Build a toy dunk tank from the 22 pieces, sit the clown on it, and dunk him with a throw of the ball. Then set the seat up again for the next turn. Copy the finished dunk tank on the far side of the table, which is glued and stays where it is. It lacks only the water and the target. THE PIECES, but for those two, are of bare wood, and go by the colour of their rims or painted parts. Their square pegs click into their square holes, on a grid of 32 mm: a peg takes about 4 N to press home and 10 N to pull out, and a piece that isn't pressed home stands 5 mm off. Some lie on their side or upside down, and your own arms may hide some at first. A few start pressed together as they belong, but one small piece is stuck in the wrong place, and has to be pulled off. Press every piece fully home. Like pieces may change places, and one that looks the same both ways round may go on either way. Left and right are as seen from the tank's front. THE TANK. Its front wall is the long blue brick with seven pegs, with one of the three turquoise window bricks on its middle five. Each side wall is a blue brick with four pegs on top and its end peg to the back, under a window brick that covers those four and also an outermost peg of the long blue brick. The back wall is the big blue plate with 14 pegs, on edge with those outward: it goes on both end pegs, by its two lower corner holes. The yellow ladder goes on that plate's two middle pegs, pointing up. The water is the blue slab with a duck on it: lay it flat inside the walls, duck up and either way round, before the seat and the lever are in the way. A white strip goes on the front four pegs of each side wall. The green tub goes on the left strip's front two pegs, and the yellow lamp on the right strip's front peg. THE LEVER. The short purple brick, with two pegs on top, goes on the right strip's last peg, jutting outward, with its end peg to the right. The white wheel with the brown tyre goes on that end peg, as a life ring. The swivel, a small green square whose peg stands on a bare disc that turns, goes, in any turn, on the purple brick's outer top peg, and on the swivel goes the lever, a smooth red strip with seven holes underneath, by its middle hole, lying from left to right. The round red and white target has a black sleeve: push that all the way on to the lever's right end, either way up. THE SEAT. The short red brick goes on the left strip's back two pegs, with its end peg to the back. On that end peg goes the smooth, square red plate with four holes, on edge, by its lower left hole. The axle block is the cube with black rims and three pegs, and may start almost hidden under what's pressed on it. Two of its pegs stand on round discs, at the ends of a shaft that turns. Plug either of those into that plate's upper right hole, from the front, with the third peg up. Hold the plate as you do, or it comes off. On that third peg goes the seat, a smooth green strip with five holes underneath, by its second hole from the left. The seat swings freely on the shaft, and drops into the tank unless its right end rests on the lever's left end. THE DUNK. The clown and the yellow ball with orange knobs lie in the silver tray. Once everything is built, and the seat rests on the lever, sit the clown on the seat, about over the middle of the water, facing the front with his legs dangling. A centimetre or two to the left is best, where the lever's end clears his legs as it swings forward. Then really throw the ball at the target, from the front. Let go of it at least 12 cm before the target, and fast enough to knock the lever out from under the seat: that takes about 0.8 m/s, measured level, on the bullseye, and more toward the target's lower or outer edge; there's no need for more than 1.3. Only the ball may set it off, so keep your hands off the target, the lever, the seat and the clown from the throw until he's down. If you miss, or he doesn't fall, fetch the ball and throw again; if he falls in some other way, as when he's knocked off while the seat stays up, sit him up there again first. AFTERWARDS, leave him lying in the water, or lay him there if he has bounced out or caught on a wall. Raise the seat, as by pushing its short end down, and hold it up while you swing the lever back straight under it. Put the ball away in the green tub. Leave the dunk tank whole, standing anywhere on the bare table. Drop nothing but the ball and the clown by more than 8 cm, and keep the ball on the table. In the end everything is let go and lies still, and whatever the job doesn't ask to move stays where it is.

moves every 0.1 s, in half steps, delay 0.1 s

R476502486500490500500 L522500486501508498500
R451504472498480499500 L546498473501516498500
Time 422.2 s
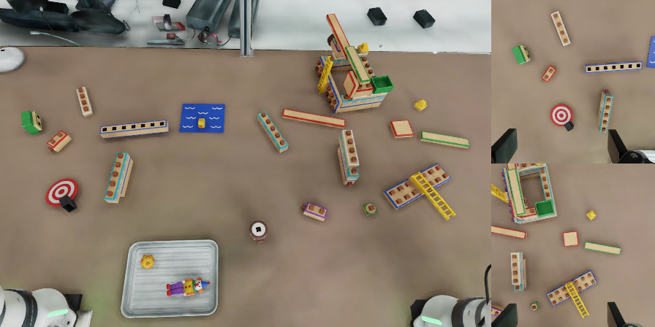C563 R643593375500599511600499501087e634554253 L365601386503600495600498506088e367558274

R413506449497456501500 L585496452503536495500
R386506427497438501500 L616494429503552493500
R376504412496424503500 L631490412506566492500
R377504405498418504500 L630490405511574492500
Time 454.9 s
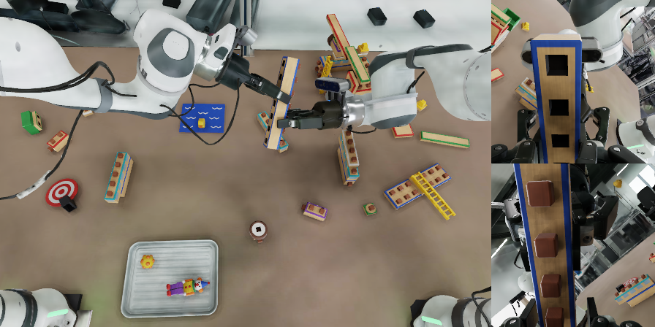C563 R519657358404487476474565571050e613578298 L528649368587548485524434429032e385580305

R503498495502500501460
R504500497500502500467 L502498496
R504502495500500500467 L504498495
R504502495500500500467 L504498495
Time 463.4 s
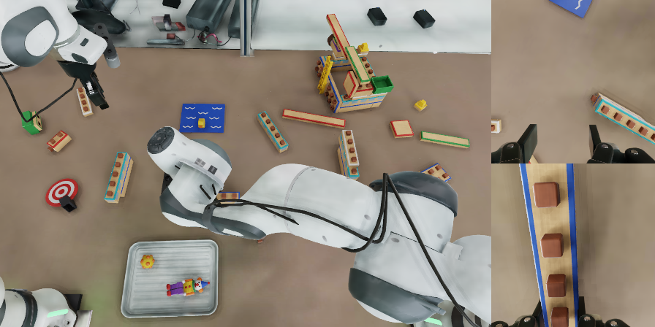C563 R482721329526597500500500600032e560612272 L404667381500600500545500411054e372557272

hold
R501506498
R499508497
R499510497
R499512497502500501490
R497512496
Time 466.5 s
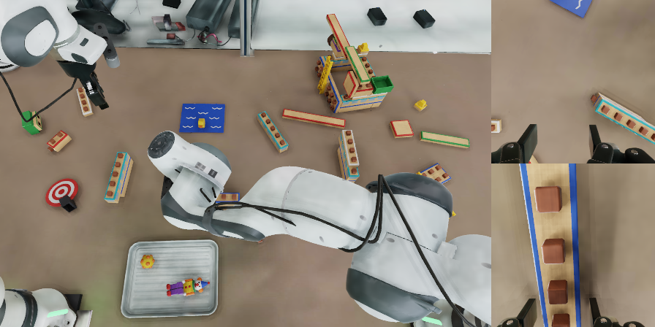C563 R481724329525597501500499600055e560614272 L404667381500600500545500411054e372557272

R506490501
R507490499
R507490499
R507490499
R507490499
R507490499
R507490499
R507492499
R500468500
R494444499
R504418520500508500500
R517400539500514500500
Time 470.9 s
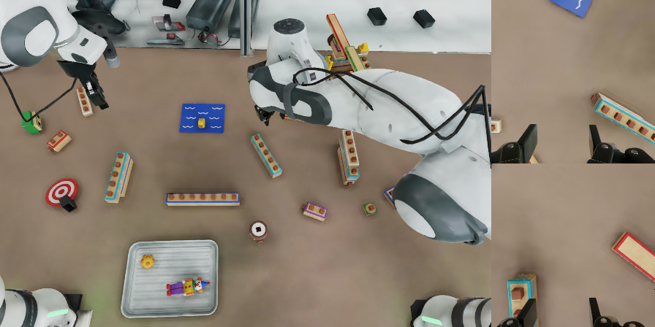C563 R526704391500600500589500545055e581596293 L404667381500600500545500411054e372557272

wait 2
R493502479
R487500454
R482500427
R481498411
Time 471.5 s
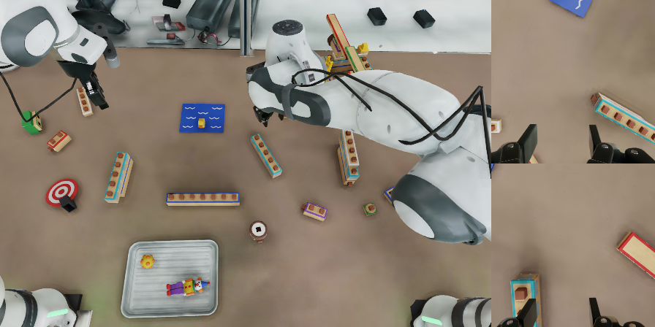C563 R524705390500600500589500546055e581596292 L404667381500600500545500411054e372557272

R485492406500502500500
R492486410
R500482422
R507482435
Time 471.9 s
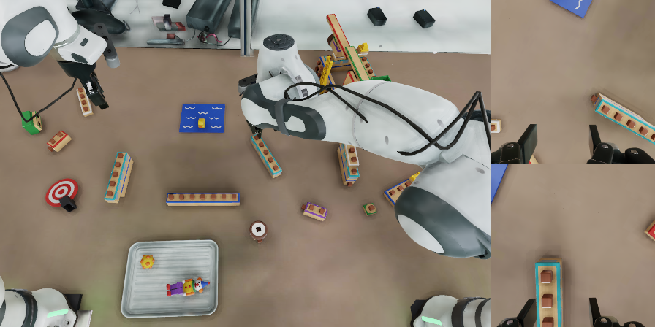C563 R519707380500600499588501547055e579593288 L404667381500600500545500411054e372557272

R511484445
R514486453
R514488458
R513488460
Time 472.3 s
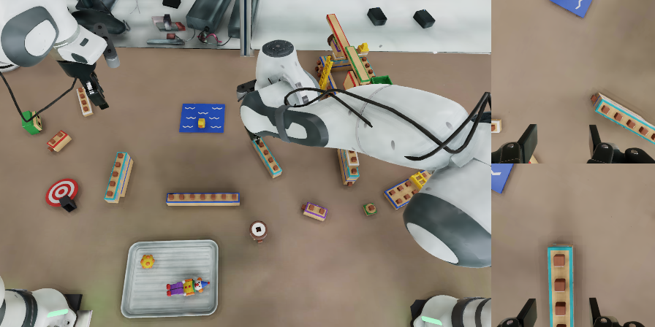C563 R518706375499600499588501547055e579589284 L404667381500600500545500411054e372557272

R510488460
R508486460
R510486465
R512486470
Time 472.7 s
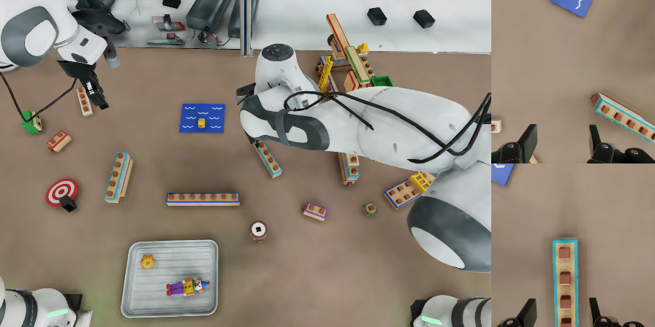C563 R518706372499600499588501547055e579588283 L404667381500600500545500411054e372557272

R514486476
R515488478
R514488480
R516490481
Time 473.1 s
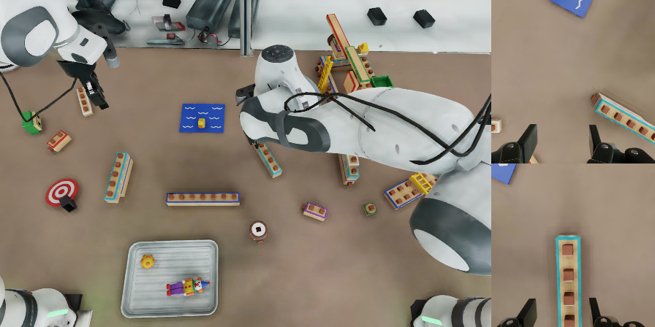C563 R517706371499600499589502546055e580587282 L404667381500600500545500411054e372557272

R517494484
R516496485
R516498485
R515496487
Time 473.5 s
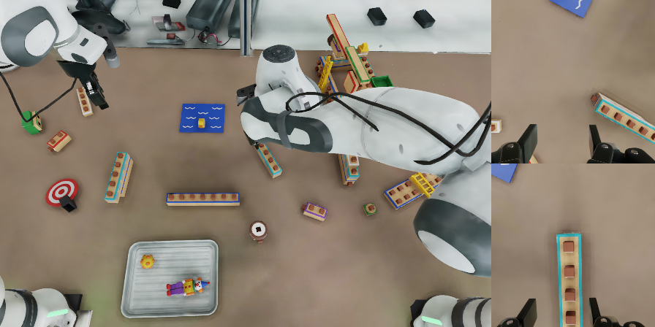C563 R518705370498600499589502546055e580586282 L404667381500600500545500411054e372557272

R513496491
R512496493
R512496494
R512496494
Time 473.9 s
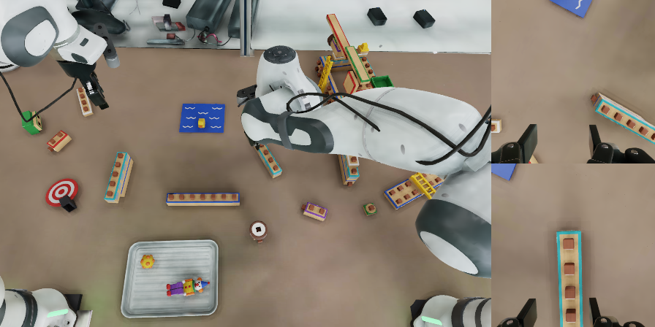C563 R518705369498600499589502546055e580586281 L404667381500600500545500411054e372557272

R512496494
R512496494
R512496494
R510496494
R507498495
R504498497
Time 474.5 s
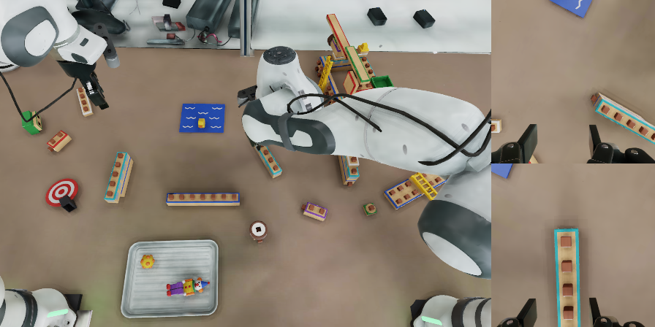C563 R519705369499600499589501546055e581585281 L404667381500600500545500411054e372557272

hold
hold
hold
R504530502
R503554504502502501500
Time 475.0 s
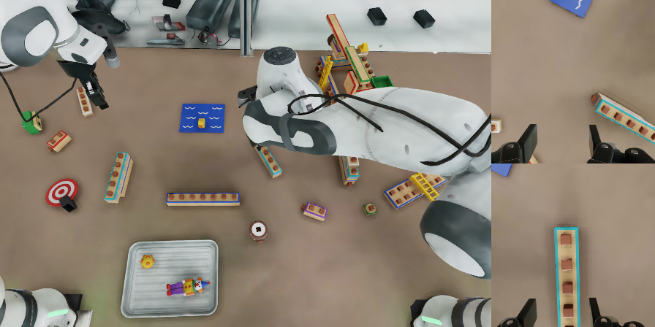C563 R519704368500600499589501546055e581585280 L404667381500600500545500411054e372557272

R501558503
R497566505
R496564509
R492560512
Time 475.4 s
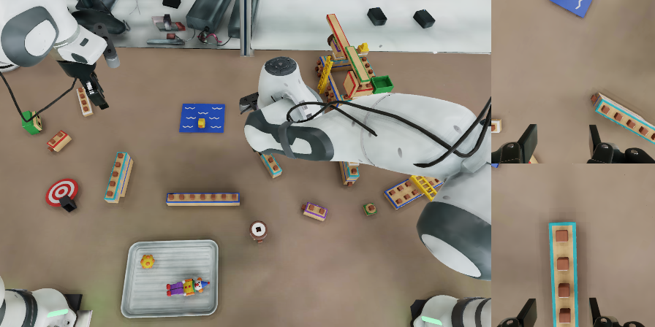C563 R520710367500600501589500546055e580586281 L404667381500600500545500411054e372557272

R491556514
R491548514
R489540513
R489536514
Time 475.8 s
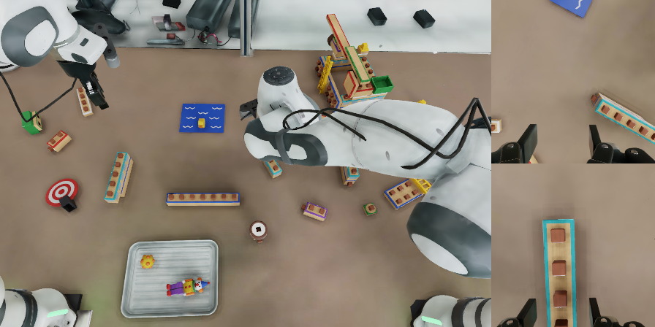C563 R521716367501600501589498546055e578588282 L404667381500600500545500411054e372557272

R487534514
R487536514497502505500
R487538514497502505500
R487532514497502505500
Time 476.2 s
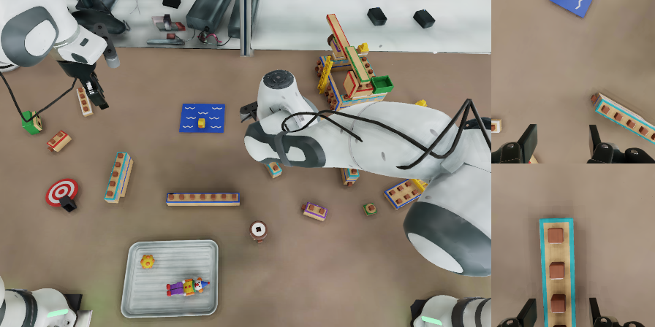C563 R521719367501600501589498546055e578589282 L404667381500600500545500411054e372557272

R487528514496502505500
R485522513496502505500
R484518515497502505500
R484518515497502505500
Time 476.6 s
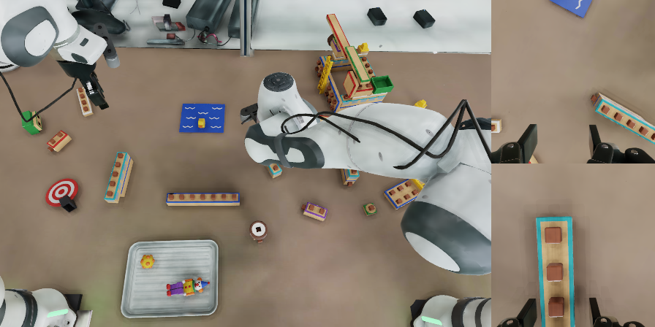C563 R521721367501600501589498546055e578590283 L404667381500600500545500411054e372557272

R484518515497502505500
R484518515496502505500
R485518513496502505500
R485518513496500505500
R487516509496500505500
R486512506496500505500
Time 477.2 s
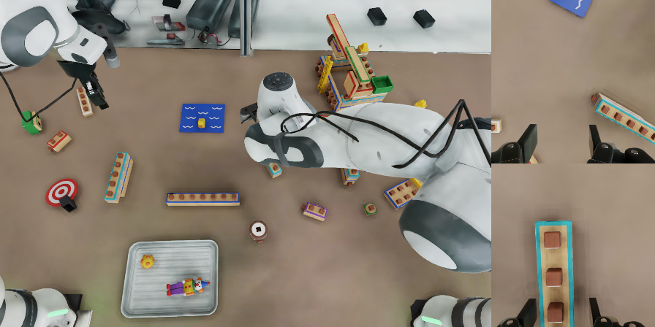C563 R521721368501600502589498546055e577591284 L404667381500600500545500411054e372557272

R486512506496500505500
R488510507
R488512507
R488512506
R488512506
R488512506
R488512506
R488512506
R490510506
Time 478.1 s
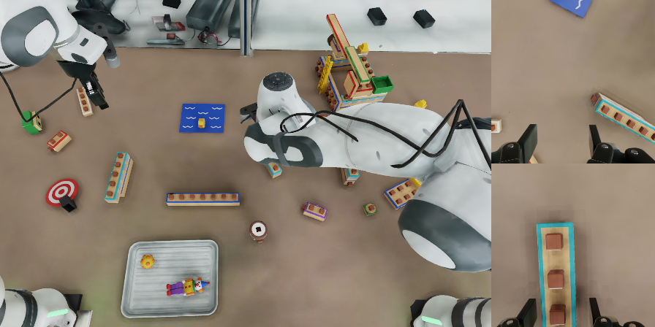C563 R520722368500600501589499545055e577592284 L404667381500600500545500411054e372557272

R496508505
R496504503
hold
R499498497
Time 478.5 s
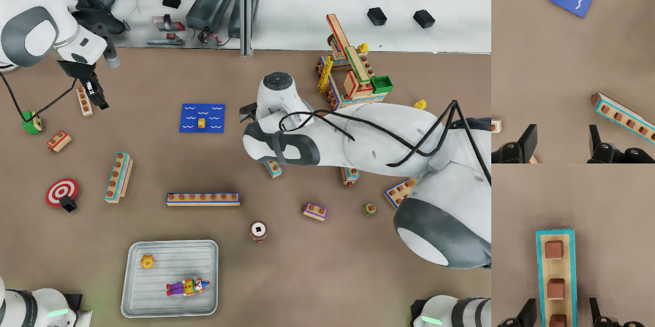C563 R520723369499600501589500545055e577593285 L404667381500600500545500411054e372557272

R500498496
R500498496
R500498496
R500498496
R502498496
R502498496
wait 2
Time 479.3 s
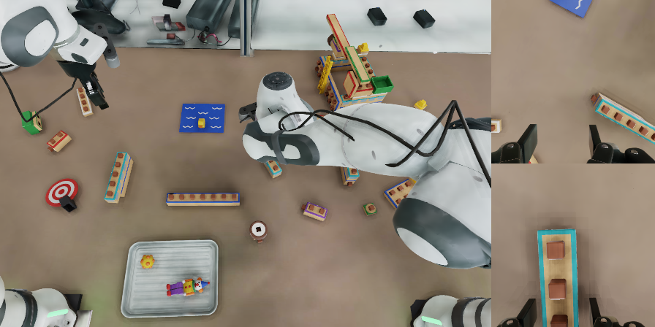C563 R519723369499600500589501545055e577593285 L404667381500600500545500411054e372557272

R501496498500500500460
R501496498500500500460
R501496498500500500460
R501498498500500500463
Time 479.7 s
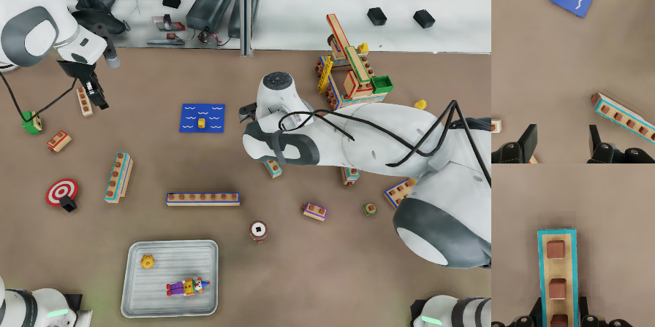C563 R519723369499600500589501545037e577593285 L404667381500600500545500411054e372557272

R501498498500500500467
R501498498500500500467
R501498498500500500467
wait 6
R501472498
R501448498
R480424477500490500490
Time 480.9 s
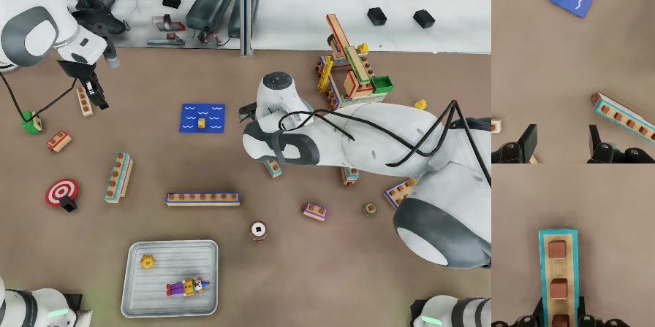C563 R519723369499600500589501545032e577593285 L404667381500600500545500411054e372557272

R460406454500482500490
R432414421501462498490
R414432398504446495490
R409452390505432494490
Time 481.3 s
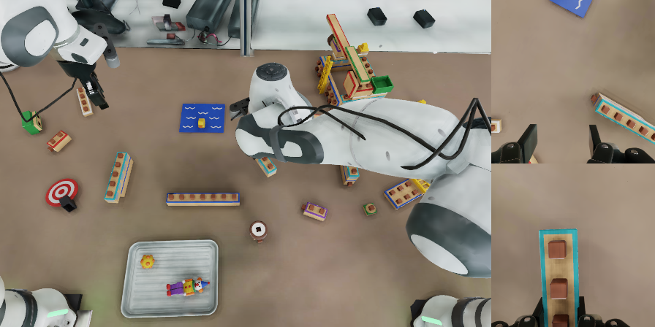C563 R510712362496600498583504555032e578588281 L404667381500600500545500411054e372557272

R413466391507424495490
R417470400507420495490
R422468409507420495490
R418464412507420495490
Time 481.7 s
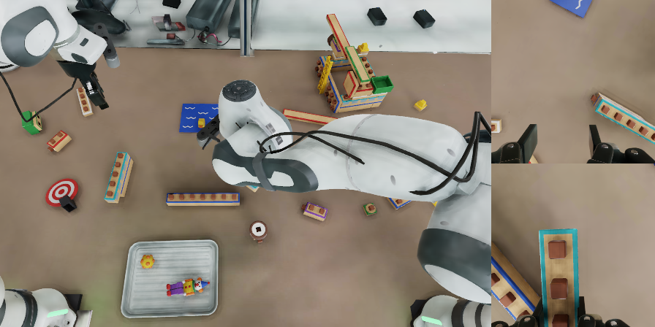C563 R494707344497600498556504583032e576586275 L404667381500600500545500411054e372557272

R414462412507420495490
R414464416509428495490
R414468421509436495490
R426478438509450495490
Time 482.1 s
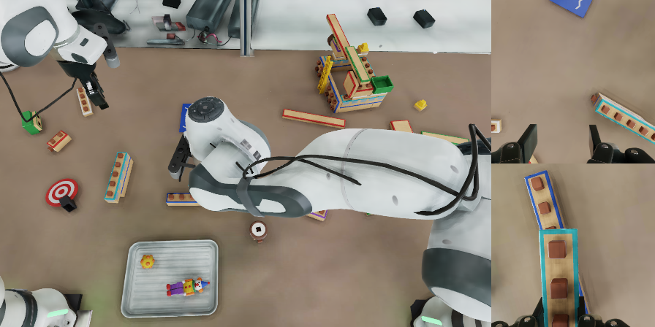C563 R480702327497600497520504598032e574586272 L404667381500600500545500411054e372557272

R435490451510462494490
R459514480510476494490
R477532502509488495490
R490532517509494495490
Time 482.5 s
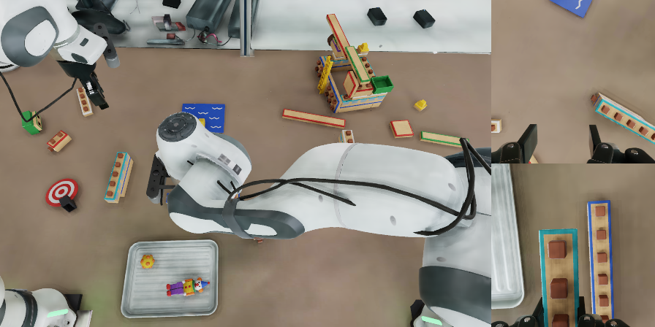C563 R471700317498600496502504600032e571588269 L404667381500600500545500411054e372557272

R496524522509496495490
R495510524510496498490
R495502524510498498490
R496500522510498498490
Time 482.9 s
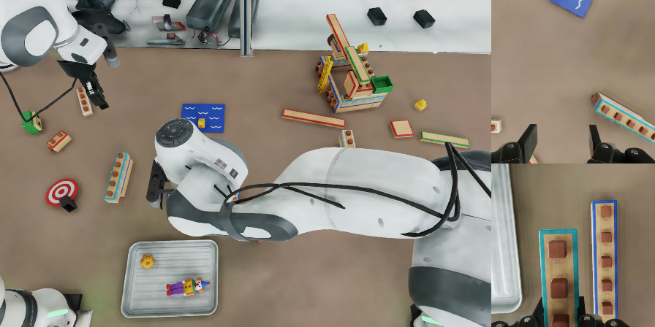C563 R470703316499600496500504600032e570590269 L404667381500600500545500411054e372557272

R496500522510498498490
R499502521510498498490
R499502521510498498490
R499502521510498498490
R499502521510498498490
R499502521510498498490
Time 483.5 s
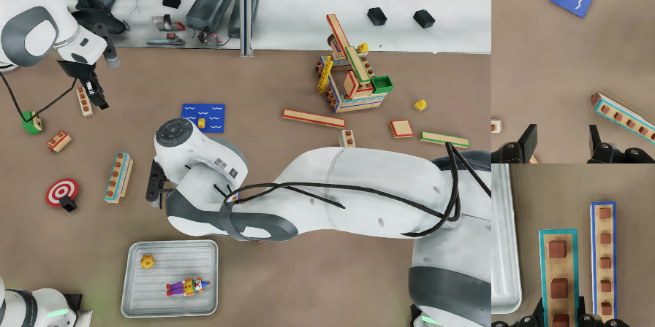C563 R470703317499600497500503600032e570590269 L404667381500600500545500411054e372557272

R497502516507500499490
R495504511
R495504506
R496504503
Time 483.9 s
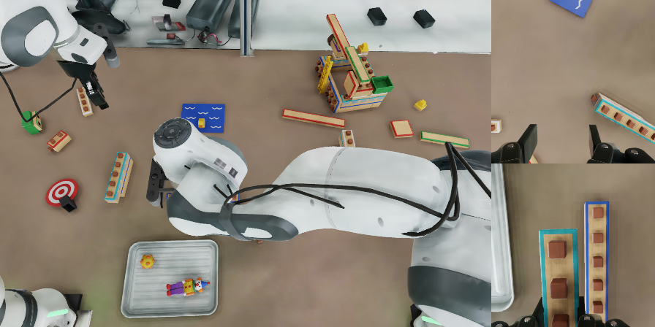C563 R470703319500600499498501600032e570590269 L404667381500600500545500411054e372557272

R496502503
R496502503
R496502503
R497502501
R497502501
R496502500
R496502500
R496502500
R497502501
R497502501
R496502500
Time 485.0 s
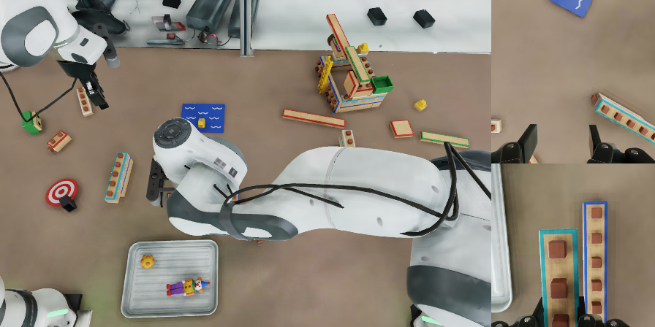C563 R470703319500600500498500600032e570591270 L404667381500600500545500411054e372557272

R496502498
R496508522
R495512542504502502490
R495512547
R496520545
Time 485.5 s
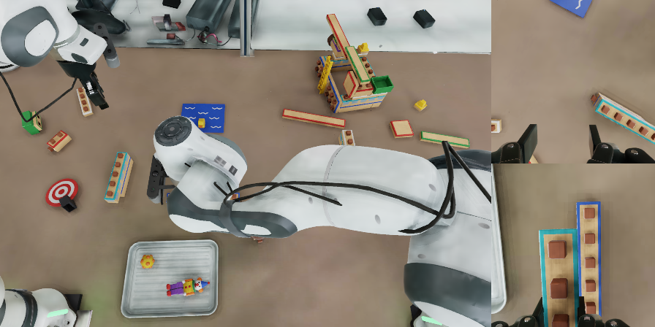C563 R470703322500600501499499600032e569592271 L404667381500600500545500411054e372557272

R494524535
R493526528
R492524521501496503490
R493518514
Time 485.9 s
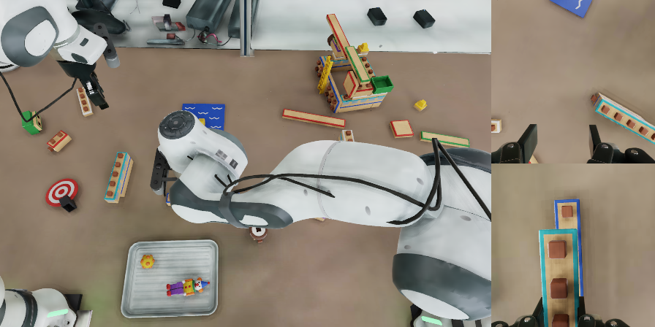C563 R470707328500600502501498600032e568595273 L404667381500600500545500411054e372557272

R494516508
R495514502
R496516500
R496518500
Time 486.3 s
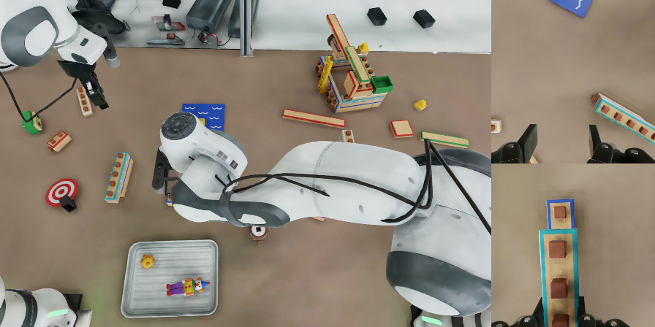C563 R470709329499600502501498600032e568597274 L404667381500600500545500411054e372557272

R496516500
R496510500
R496504500
R496500500
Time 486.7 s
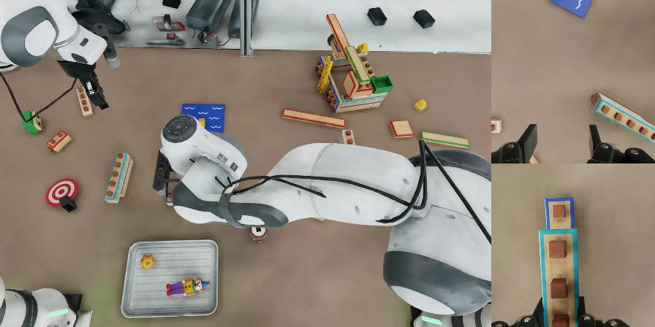C563 R470711329499600502501498600032e567598274 L404667381500600500545500411054e372557272

R496500498
hold
hold
hold
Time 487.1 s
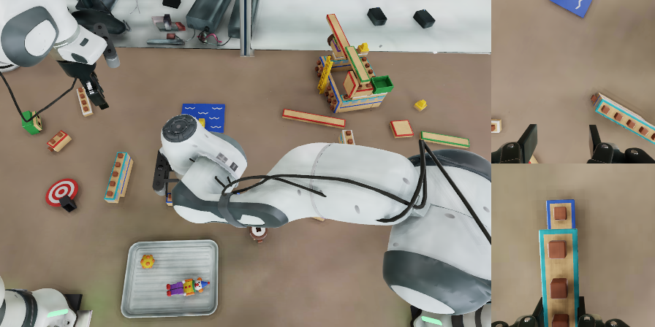C563 R470711329499600502500498600032e567598274 L404667381500600500545500411054e372557272

hold
R500506500
R500512500
R500516500498500499490
R501520498
R500514500
R500508500
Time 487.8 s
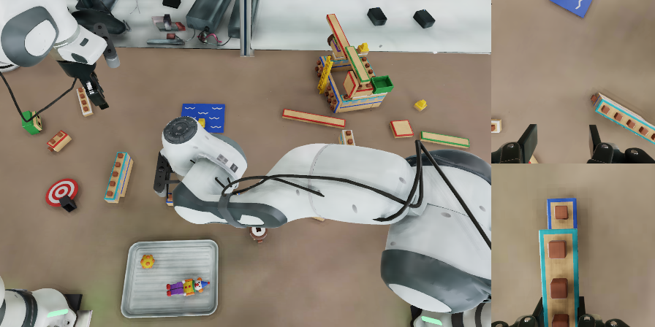C563 R470713329499600501499499600032e567599275 L404667381500600500545500411054e372557272

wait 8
R504518497498500499490
R506534496
R512550494497500496490
R514566494
R518582491498500495490
R523596489496500494490
R523596489497500492490
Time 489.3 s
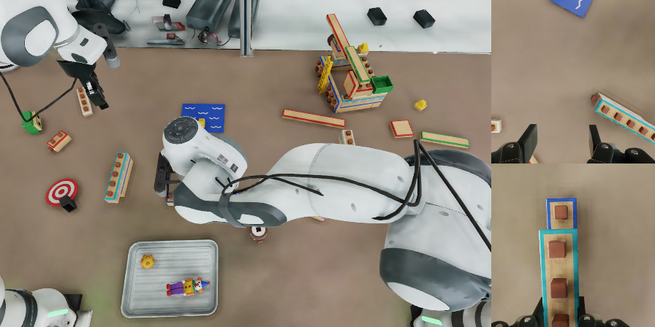C563 R470714329499600501499499600032e567600275 L404667381500600500545500411054e372557272

R523594489497500492490
R523592489497500492490
R520586490498500495490
R500500500500500500490
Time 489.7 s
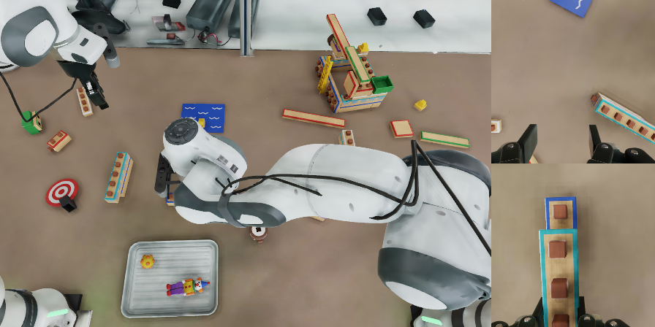C563 R470715329499600501499499600032e567600276 L404667381500600500545500411054e372557272

hold
hold
hold
hold
R500500500500500500523
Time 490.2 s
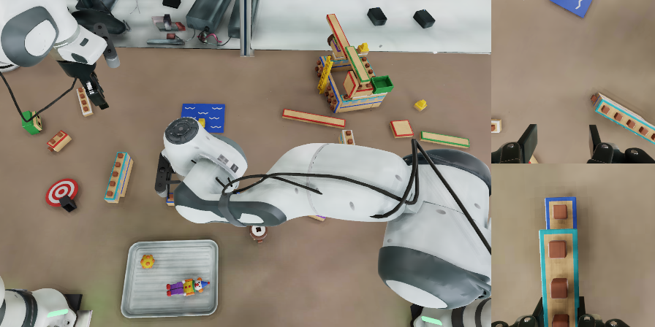C563 R470715329499600500499500600032e567600276 L404667381500600500545500411054e372557272

R500500500500500500523
R500500500500500500523
R500500500500500500516
hold
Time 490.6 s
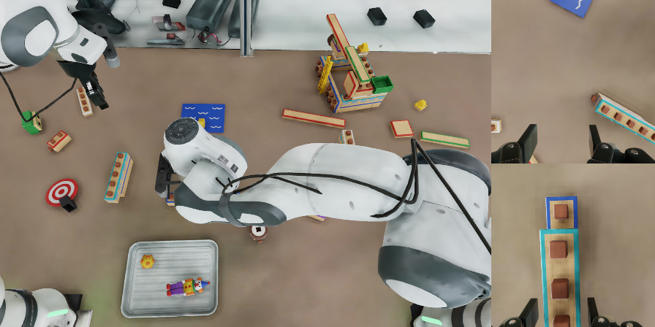C563 R470716329499600500499500600053e567600276 L404667381500600500545500411054e372557272

hold
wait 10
R503472499 L500514482497490501500
R503444499 L499526462495478502500
R535416506501504498500 L500542436490460502500
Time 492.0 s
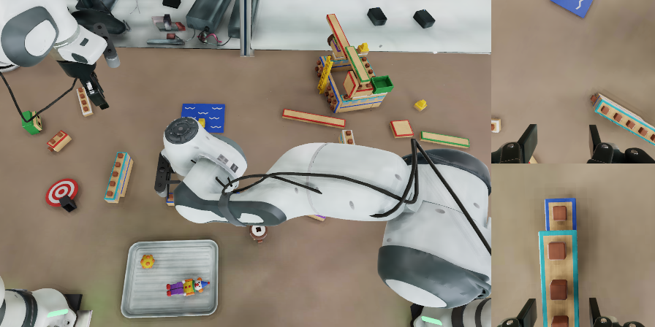C563 R469715330498600501499499600055e567600276 L404667380500600500547500412054e372557272

R572396512499506497500 L498554417487446505500
R623404521497514496500 L496554407486436506500
R667418527497520496500 L495550404484432510500
R694436527497524496500 L492544405485428513500
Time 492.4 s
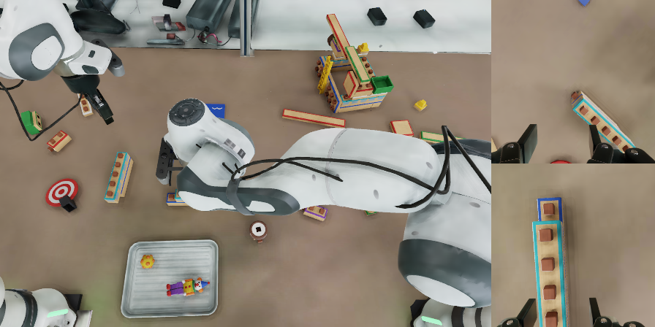C563 R472704333497600502501498600055e571593276 L404674372501600493566494425054e372557272

R700446523497526496500 L490540406486428515500
R700450518496530498500 L489540404485428517500
R694450516498532499500 L488540401486428520500
R690450516497534501500 L487544398486432520500
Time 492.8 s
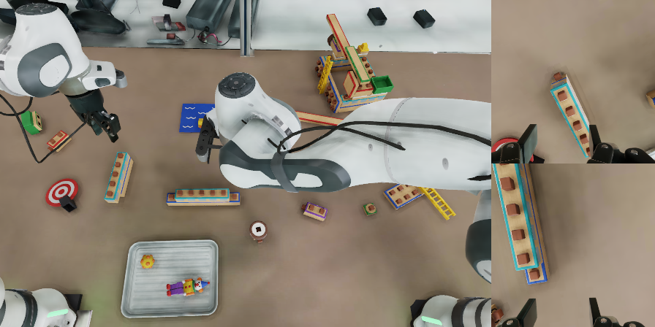C563 R501695343500600501515499599055e586576275 L405684359501598482591492460054e372557272

R685448516497538501500 L486546396488436521500
R681448516498540504500 L484550408491454518500
R678448517498540504500 L485554424498470514500
R676450516498540504500 L488548447502484510500
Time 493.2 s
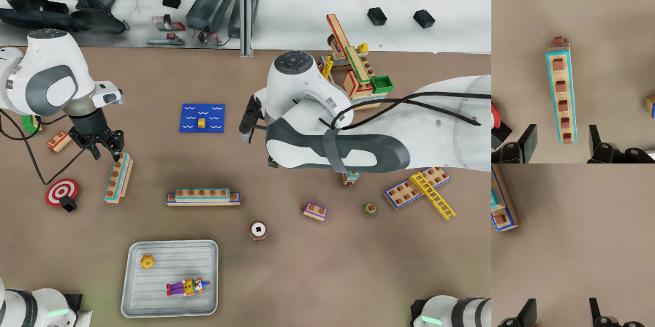C563 R528688350501600501530499595055e599566272 L405692346500596473599497489054e373557272

R675450515498538504500 L489544463504492506500
R674450517498538504500 L491528478505496504500
R674450517499536502500 L491516487505498504500
R664452515499532502500 L493510492
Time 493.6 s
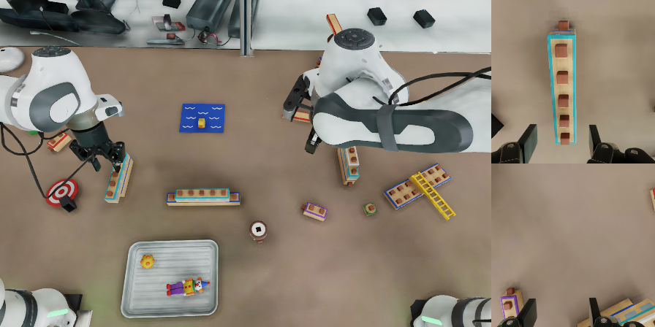C563 R553682357501600501547499588055e612560268 L404697342500596473600499494054e373557272

R655454510497528501500 L495506493
R632460503497522501500 L495506493
R611466500497516501500 L495506493
R581474493496510503500 L495506493
